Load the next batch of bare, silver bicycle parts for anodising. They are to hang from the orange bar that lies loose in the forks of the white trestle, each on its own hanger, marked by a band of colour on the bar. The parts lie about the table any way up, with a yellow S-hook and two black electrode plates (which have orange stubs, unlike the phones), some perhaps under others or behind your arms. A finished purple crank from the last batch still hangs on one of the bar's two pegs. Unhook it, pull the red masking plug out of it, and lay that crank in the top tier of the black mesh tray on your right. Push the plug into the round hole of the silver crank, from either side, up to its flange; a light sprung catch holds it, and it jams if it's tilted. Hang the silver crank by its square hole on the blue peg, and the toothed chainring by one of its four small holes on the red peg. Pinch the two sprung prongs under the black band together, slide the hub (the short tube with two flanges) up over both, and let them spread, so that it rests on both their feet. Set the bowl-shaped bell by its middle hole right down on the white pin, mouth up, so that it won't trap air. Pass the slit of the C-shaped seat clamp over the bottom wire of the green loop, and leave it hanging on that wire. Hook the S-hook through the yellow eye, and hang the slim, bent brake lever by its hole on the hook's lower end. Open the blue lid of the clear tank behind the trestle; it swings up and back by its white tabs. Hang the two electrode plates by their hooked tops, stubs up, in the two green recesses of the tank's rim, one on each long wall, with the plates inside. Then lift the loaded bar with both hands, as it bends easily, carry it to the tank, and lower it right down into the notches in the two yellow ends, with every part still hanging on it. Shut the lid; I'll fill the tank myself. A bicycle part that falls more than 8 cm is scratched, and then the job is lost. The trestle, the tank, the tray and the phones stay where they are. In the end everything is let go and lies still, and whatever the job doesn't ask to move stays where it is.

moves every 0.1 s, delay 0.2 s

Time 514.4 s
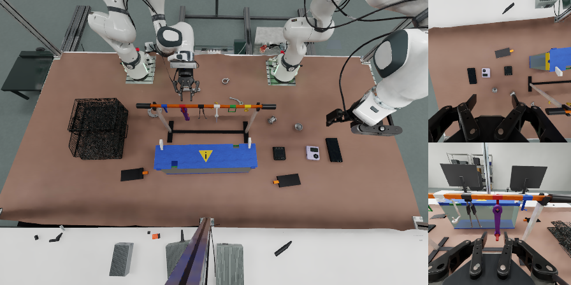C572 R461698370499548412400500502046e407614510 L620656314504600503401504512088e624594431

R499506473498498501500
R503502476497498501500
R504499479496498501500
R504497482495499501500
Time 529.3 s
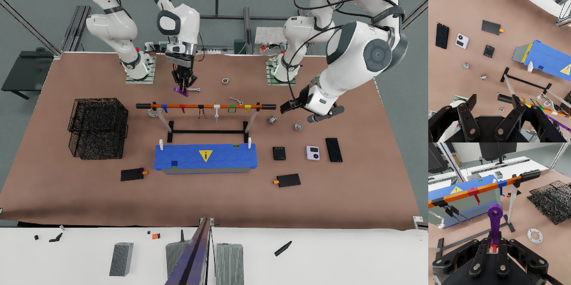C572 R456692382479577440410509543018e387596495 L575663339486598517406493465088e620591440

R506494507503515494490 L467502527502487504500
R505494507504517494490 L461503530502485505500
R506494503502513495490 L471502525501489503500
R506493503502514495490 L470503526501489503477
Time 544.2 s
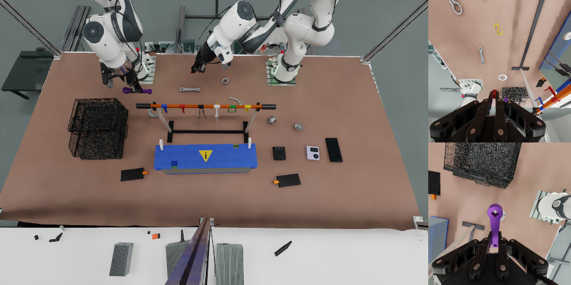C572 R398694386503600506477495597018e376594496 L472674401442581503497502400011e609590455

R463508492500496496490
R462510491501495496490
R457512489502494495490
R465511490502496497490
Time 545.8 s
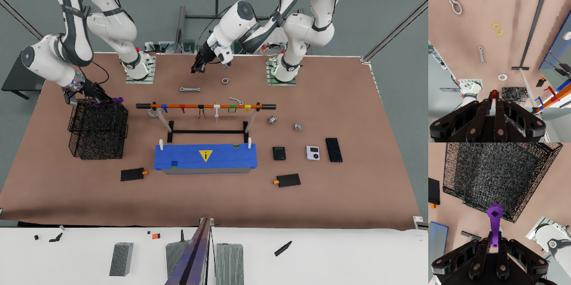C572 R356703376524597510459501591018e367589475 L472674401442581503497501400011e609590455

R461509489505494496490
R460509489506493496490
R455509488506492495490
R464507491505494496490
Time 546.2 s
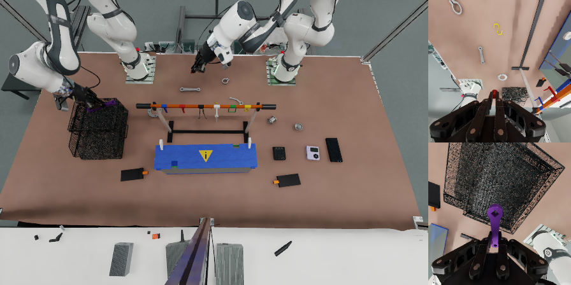C572 R345706372528595511455503589018e363588466 L472674401442581503497501400011e609590455

R474519493505496497490
R485527497505497499490
R492529499504497499490
R495528498503497500490
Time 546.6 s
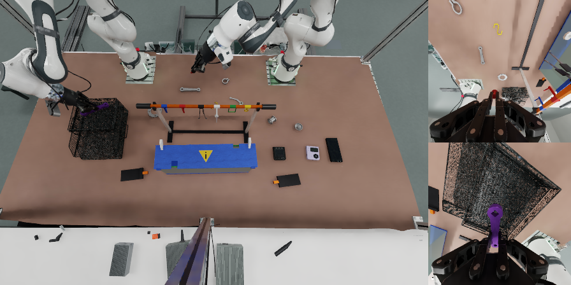C572 R337710370532594515452503588018e359589457 L472674401442581503497501400011e609590455

R496525498
R497522498
R498518499
R499516499
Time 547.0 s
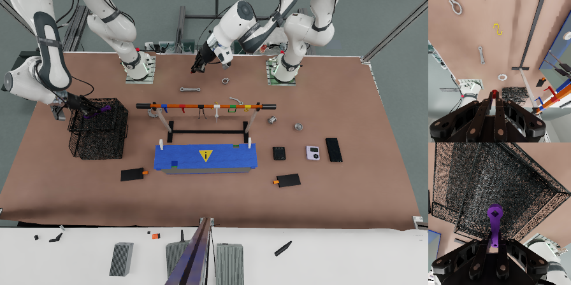C572 R335718370531593517450501587018e357590452 L472674401442581503497501400011e609590455

R500513500
R501513500
R502513500
R502514501
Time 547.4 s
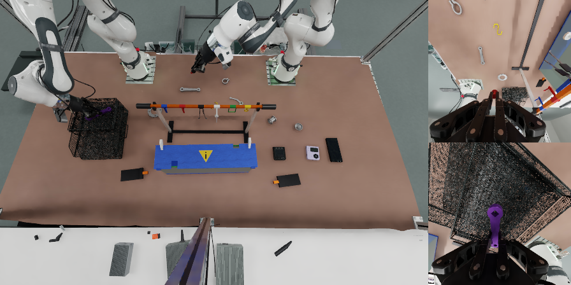C572 R335721370531594517450501587018e356591449 L472675401442581503497501400011e609590455

R503512501
R503509501
R503506500
R504504500
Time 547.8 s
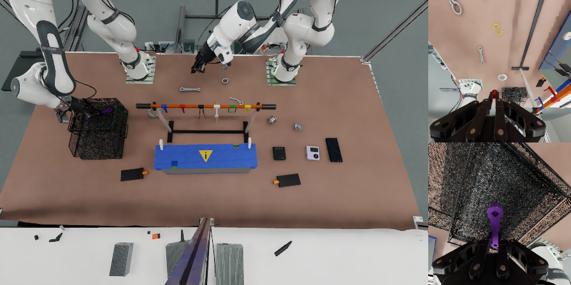C572 R334723370531594517450500587018e355592448 L472675401442581503497501400011e609590455

R504503500
R503503500
R503503500
R501503500
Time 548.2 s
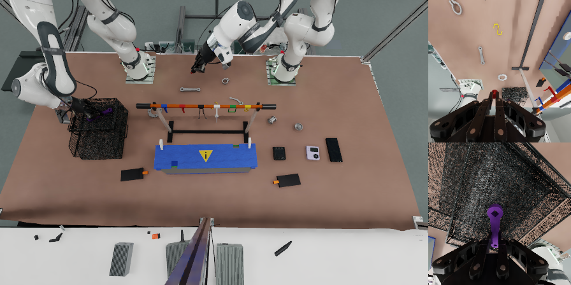C572 R335724370531593518449500586018e355592447 L472675401442581503497501400011e609590455

R500502501
hold
hold
hold
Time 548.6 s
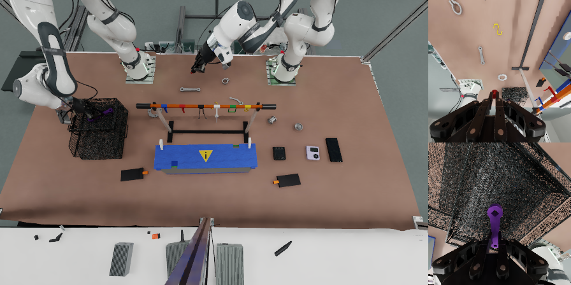C572 R335724370531593518450500586018e355592447 L472675401442581503497501400011e609590455

R500501501500500500522
R500501501500500500522
R500501501500500500522
R500500500500500500513
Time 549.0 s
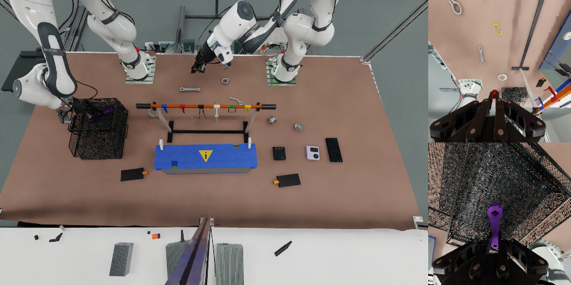C572 R335725370531593518450501586026e355592447 L472675401442581503497501400011e609590455

R499497499
R499496498
R499496498
R499496498
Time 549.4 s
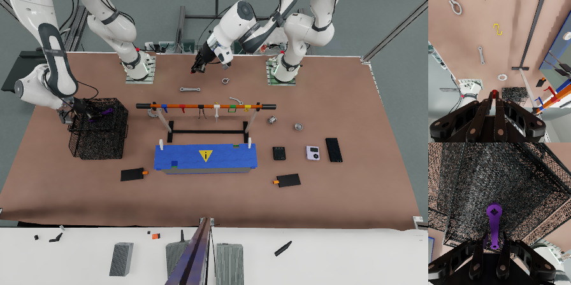C572 R336725370531593518450500586040e355592447 L472675401442581503497501400011e609590455

R499496498
R499496498
R499497499
R500498500
R498479500
R496460499
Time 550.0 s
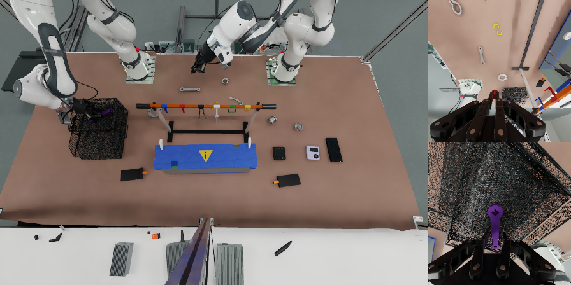C572 R335725370531593517450501586040e355592447 L472675401442581503497501400011e609590455

R494441499
R492430500
R493447503
R494469506502501503500
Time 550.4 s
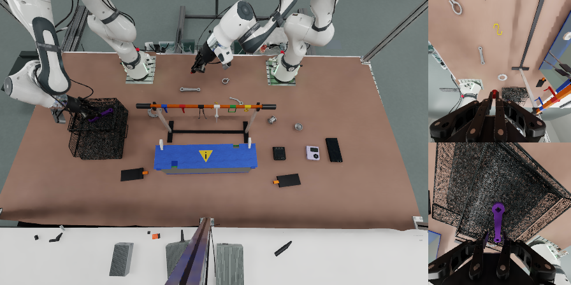C572 R334713367533593517449503586040e356591450 L472675401442581503497501400011e609590455

R495489508503501503500
R496501509504501503500
R495503509504501503500
R495503509504501503500
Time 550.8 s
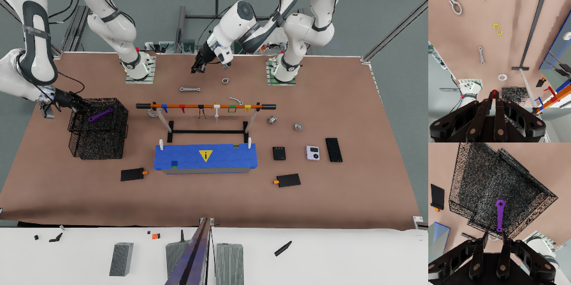C572 R334704367534593515449505586040e358590455 L472675401442581503497501400011e609590455

R496503507503501503500
R498502504
R500502502
hold
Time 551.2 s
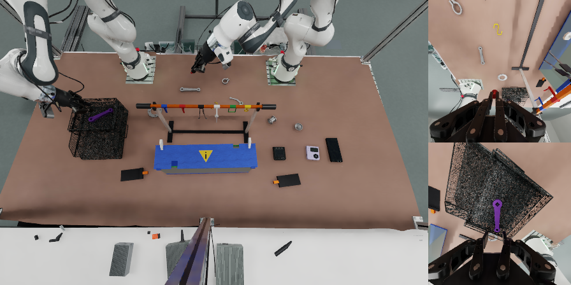C572 R333705368531593517450501587040e357590455 L472675401442581503497501400011e609590455

hold
hold
hold
hold
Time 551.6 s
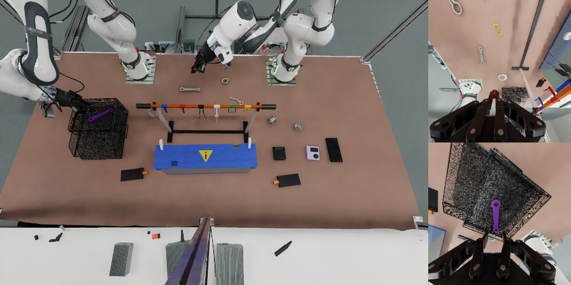C572 R333705369531593518450500587040e358590455 L472675401442581503497501400011e609590455

hold
hold
hold
L500513507498506497490
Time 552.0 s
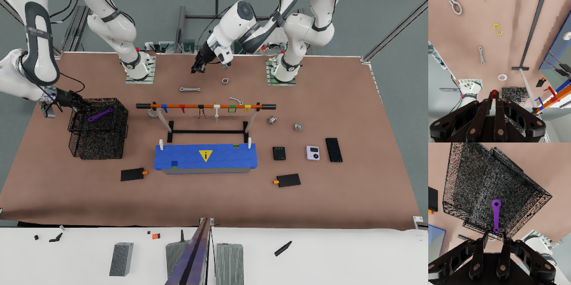C572 R333705369531593518450500587040e358590455 L472675401442581503497501400011e609590455

L500527513496511494490
L499529514497512494490
L497537517497515493490
L496541517496518492490
L496536514496517493490
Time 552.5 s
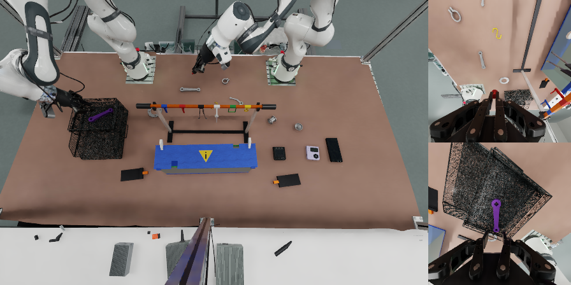C572 R333705369531593518450500587040e358590455 L473681405447585504489498401011e608591454

L496538516496518492490
L495539517496519492490
L495532514497517493490
L494535516497518493490
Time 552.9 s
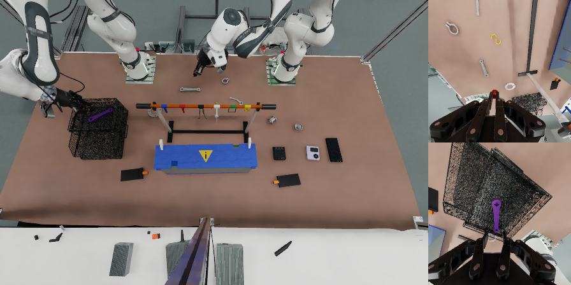C572 R333705369531594517450500587040e358590455 L474693410456590506473493404011e604592449

L493537516497519492490
L493531513498517493490
L493534515498518492490
L494538515498519491490
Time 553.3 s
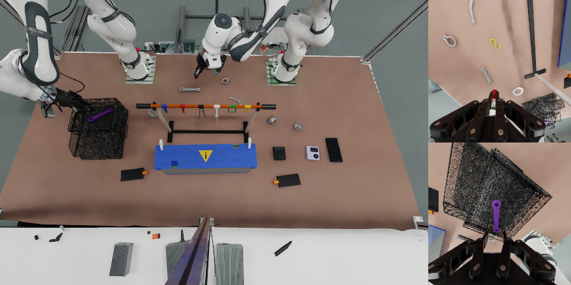C572 R333705369531594517450500587040e358590455 L474703415464593507459491409011e600594445

L495533512498517492490
L494536512498517491490
L495539513497518490490
L495533510498516491490
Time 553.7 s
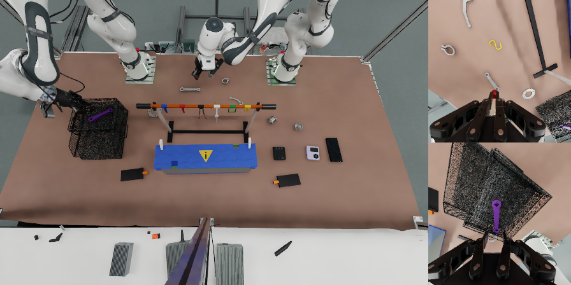C572 R333705369531594517450500587040e358590455 L473713421472596507444490417011e595597440

L494536512497516491490
L495539512497518490490
L496533509497515491490
L496535510497515491490
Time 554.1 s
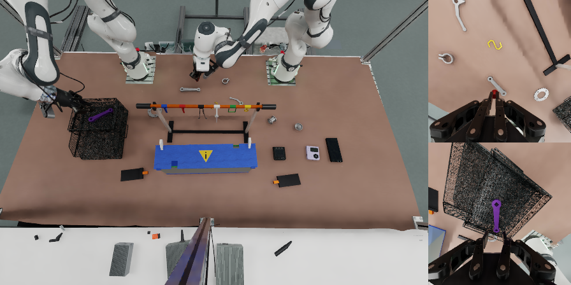C572 R333705369531594517450500587040e358590455 L473723426482598506431491428011e588601437

L496535509497515491490
L497533508497515491490
L497525504498511493490
L496521502499510493490
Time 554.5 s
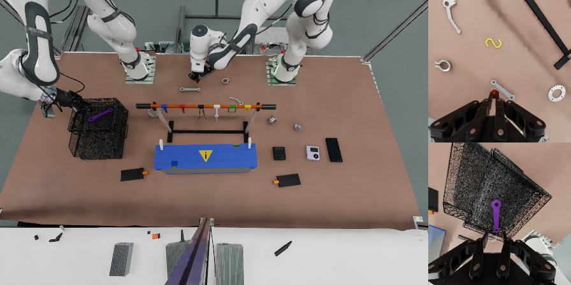C572 R333705369531594517450500587040e358590455 L473733431489599503422494438011e582606435

L498518499498510494490
L498517498498509494490
L498516499499509494490
L499515499499508494490
